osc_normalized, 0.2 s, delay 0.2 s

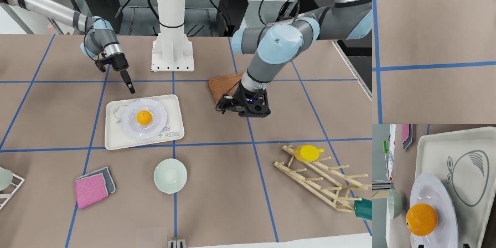R 332 -211 86, 76 35 -55, -50 -21 -84, 50. L 526 234 189, 1 0 -100, -7 -100 0, 87. Camera 803 -1 704, -41 7 -91, 6 100 5

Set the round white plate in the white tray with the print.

[-0.002, 0.001, 0.008, 0.000, 0.000, 0.000, -0.99, 0.000, 0.000, 0.000, 0.000, 0.000, 0.000, -1.00]
